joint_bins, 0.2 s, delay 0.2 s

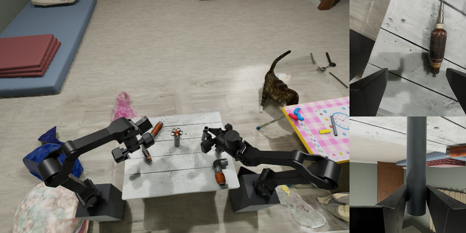R joints 48 72 18 34 14 -175, 268 -165 120, 79 52 -34, -55 84 0, 19. L joints -50 92 70 -69 0 -78, 175 189 102, 0 1 -100, 46 -89 -1, 69. Camera -167 13 902, 56 -2 -83, -6 -100 -1

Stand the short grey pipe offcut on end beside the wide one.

127 130 127 132 128 128 35 128 128 128 128 128 128 208
